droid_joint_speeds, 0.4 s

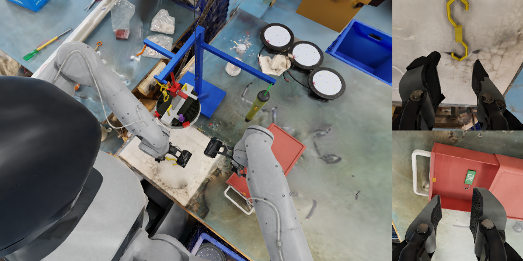R joints 43 -31 -34 -110 2 -50 77, 372 -276 251, 0 0 -100, 99 13 0, 32. L joints 161 85 -147 -109 -10 15 -53, 247 -1 95, 0 0 -100, -99 -13 0, 31. Camera 190 -218 992, 25 18 -95, 58 -81 0

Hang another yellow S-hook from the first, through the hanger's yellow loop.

[0.08, -0.03, -0.10, 0.00, -0.02, 0.00, -0.08, 0.73, -0.07, 0.06, 0.06, 0.00, -0.10, -0.01, 0.08, 0.74]
